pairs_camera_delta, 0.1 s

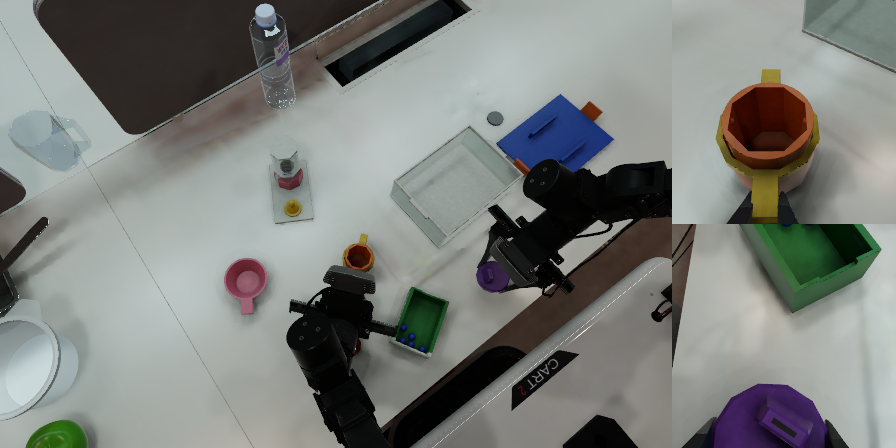R 263 85 742, -52 63 58, -59 -75 28, 52. L 27 101 752, 22 -60 77, 97 23 -9, 12. Camera 772, 0 -37 -93

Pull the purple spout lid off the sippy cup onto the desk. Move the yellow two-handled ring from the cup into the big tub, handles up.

R: position x=+1 y=+1 z=+2 rotation rx=-0.3 ry=+0.2 rz=-0.4 grip=-13 | L: rotation rx=+0.1 ry=+0.0 rz=+0.1 grip=-12
